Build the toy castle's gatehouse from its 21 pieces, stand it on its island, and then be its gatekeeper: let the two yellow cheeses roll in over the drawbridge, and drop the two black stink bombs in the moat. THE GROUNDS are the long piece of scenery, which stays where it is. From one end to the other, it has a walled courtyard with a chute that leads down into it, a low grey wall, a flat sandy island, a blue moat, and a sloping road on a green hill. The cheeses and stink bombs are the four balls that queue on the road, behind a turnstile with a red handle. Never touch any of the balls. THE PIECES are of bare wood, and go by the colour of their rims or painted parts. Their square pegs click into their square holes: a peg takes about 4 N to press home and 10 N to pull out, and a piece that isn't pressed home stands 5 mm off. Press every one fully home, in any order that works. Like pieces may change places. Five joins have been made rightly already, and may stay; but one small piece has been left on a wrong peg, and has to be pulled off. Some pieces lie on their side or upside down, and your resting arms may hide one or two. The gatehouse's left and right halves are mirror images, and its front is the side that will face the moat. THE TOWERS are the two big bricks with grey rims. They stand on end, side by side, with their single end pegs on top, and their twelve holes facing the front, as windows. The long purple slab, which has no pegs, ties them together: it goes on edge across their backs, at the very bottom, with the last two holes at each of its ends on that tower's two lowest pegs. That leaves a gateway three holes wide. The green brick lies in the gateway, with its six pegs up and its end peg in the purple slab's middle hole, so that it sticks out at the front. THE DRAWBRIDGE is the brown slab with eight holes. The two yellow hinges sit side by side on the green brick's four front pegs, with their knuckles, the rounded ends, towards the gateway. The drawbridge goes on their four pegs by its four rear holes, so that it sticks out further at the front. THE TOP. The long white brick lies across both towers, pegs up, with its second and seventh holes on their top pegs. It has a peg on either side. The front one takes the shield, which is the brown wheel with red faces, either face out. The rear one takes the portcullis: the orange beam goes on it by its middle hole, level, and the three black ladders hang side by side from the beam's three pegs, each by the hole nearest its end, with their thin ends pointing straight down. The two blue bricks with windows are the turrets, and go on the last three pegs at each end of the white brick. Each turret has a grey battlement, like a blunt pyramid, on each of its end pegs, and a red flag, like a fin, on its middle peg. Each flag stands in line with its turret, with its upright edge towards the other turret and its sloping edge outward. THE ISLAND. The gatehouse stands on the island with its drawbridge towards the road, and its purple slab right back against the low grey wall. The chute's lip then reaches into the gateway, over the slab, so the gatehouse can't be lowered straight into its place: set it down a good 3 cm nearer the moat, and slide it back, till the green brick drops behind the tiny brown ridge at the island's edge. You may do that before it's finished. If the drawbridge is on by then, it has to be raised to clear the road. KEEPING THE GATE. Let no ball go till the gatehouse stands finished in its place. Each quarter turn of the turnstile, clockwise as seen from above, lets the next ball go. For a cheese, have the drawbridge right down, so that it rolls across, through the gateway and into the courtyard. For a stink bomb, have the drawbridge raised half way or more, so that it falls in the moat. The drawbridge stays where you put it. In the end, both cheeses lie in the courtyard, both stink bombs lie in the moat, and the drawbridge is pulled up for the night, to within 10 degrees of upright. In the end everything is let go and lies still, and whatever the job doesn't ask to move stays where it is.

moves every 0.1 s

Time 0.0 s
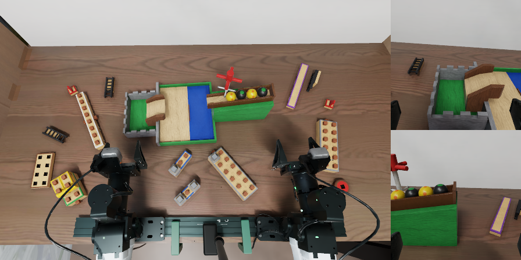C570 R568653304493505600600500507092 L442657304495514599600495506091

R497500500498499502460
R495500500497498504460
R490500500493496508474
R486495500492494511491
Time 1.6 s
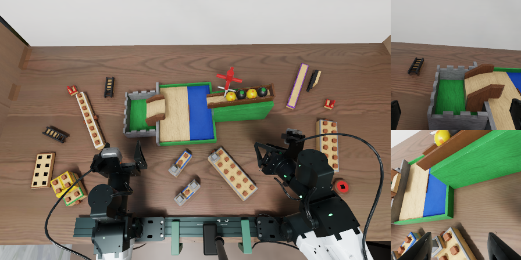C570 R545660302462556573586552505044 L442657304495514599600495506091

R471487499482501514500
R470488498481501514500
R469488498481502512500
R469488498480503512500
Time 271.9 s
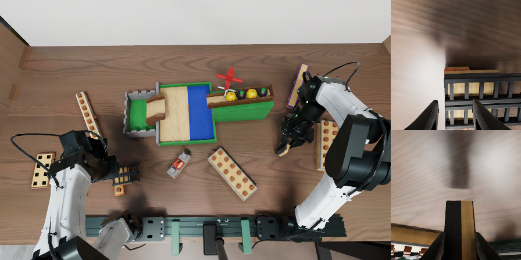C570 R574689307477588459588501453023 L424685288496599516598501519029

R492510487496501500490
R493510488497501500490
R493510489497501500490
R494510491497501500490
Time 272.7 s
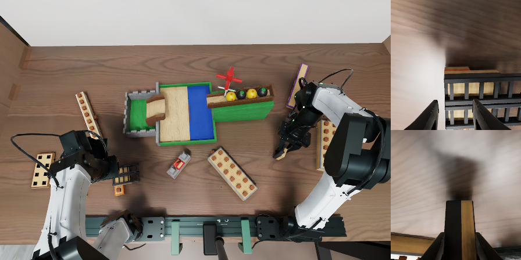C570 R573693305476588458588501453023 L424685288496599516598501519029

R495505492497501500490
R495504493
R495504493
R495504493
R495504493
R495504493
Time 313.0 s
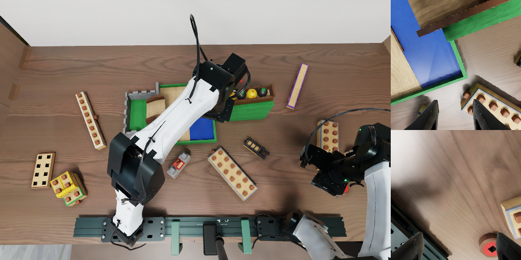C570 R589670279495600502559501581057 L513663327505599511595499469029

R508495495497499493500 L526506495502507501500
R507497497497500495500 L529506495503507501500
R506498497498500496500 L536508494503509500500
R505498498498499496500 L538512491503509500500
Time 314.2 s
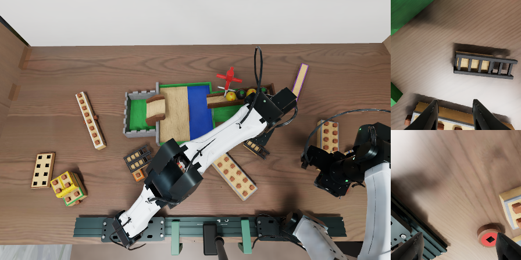C570 R591669278500600500559500581057 L542675315510599513584499445029

L507517497
L504520497501502502500
L501523494500502503500
L499523493499501504500
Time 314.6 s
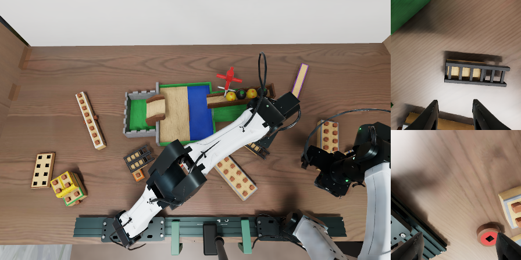C570 R591669279500600500559500581057 L546677314513598515582498443029

L497518495499501504500
L496517497499500503500
L496518498
L495519498500500503500
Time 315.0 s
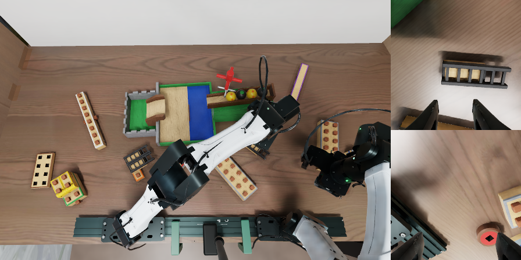C570 R591669279500600500559500581057 L546680314513598515582498443029

L495520498499500503500
L495518498499500504500
L495515498499500503500
L495513498
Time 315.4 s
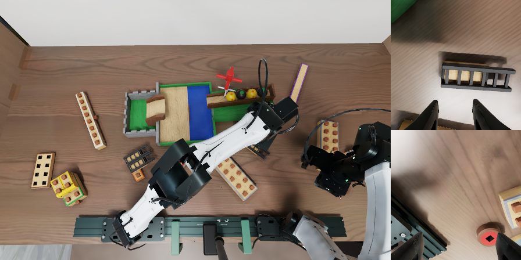C570 R591669279500600500559500581057 L546682314512598514582498443029

L495510498
L495510498
L495509498
L495509498
L495509498
L495509498
L495509498
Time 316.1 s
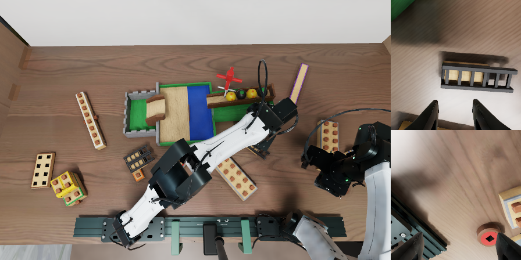C570 R591669279500600500559500581057 L546683314512598514582499443029

L496506498
L498503500
L498503500
L498503500
L498503500
L498503500
L498503500
L498503500
L498503500
L498502500
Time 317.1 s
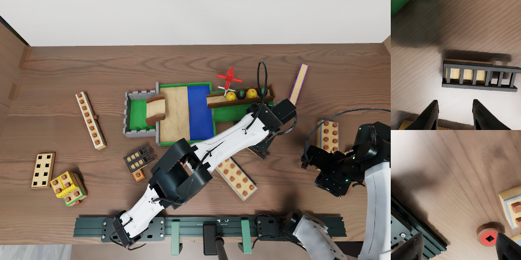C570 R591669279500600500559500581057 L545684313511598514582499443029

hold
hold
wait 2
L501506501501503500500
L503511501501507500500
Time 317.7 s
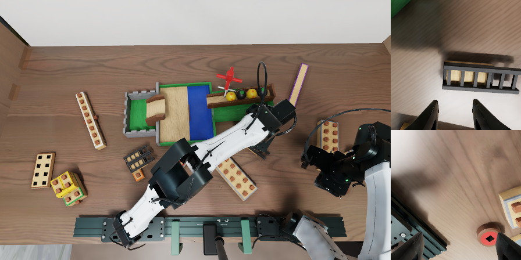C570 R591669279500600500559500581057 L546685314511598515581500442029

L502515501500508501500
L502516501499507502500
L501517500499505502500
L501514501499503501500
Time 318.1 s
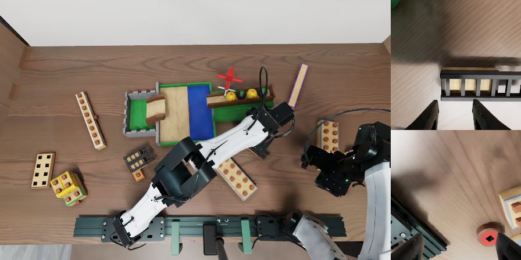C570 R591669279500600500559500581057 L546690314511598514577501437029

L501510501499503500500
L501507500
L500508500
L500510500
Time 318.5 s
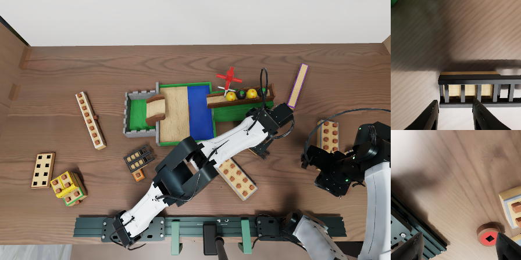C570 R591669279500600500559500581057 L547692315511598515576501435029

L500511500
L500509500
L499506500
L500503500
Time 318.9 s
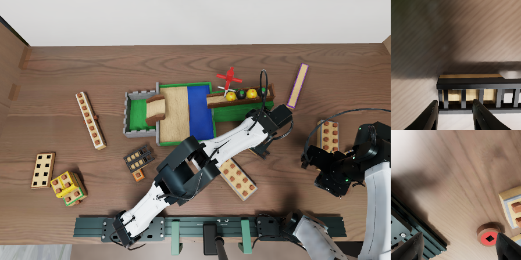C570 R591669279500600500559500581057 L547694315510598514576501435029

hold
hold
hold
L500502500
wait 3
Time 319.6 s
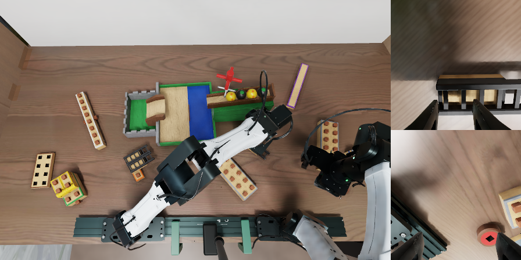C570 R591669279500600500559500581057 L547695315510599514576501435029

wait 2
L501503500
L501506501
L500508501
L498507500
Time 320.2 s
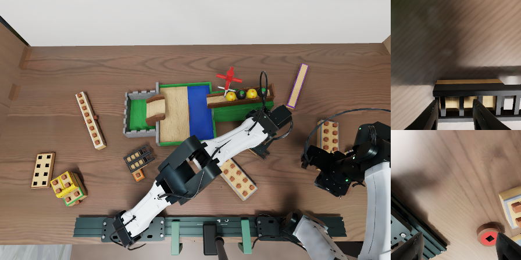C570 R591669279500600500559500581057 L548696315511598514576501435029

L498505499
L498503499
L498502499
L498502499
L498501499
L498501499
L498501499
L498501499
L498501500
hold
L499501500500500500480
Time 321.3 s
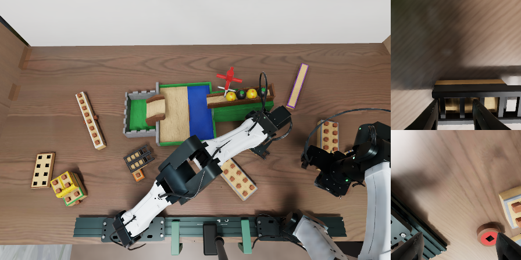C570 R591669279500600500559500581057 L547697315511598514576501435024

L499500500500500500480
L498500500500500500490
L498500500500500500490
L498500500500500500490
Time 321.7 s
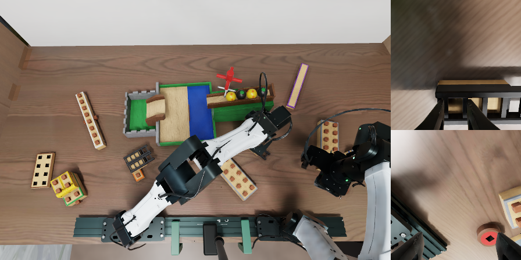C570 R591669279500600500559500581057 L547697315511598514576501434019

L499492499
L499483499
L502470495500498500490
L506456492500497500490
L501442496503490499490
L496433499506485498490
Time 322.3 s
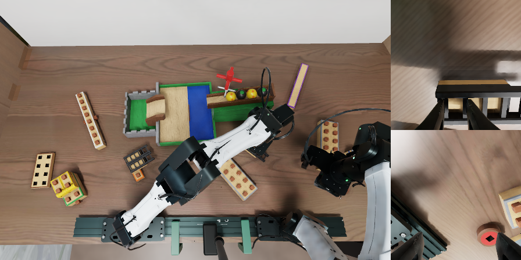C570 R591669279500600500559500581057 L543691311503600508578503437019

L479433500507480500490
L470432507511476501490
L465440510512476501490
L460452510511476502490
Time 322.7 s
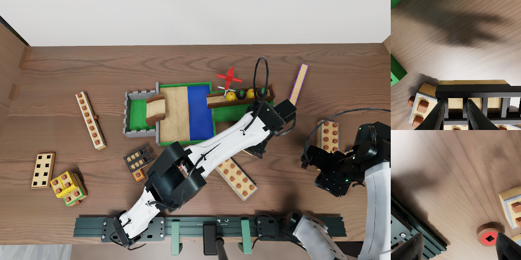C570 R591669279500600500559500581057 L535677310497599513587509452019

L459465509509478504490
L455471508508479505490
L454473507509479505490
L455472506509481505490
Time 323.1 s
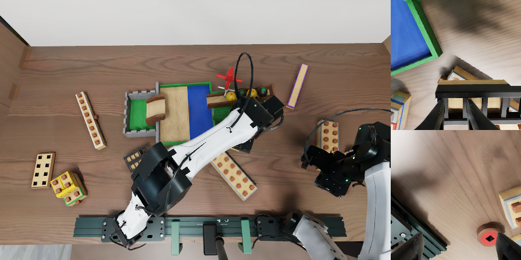C570 R591669279500600500559500581057 L522673310487598514594517469019

L455472505509480504490
L453475504509480505490
L453477503509481505490
L452479501509481505490
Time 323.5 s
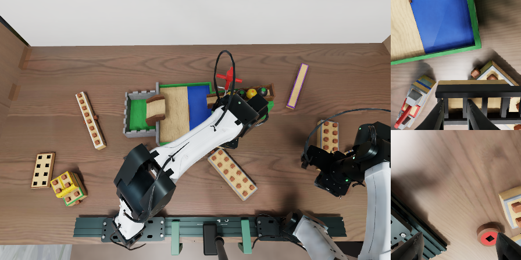C570 R591669279500600500559500581057 L509670310478596515596524486019

L451480499509481506490
L450481498509481506490
L451484497510481506490
L450486496510482506490
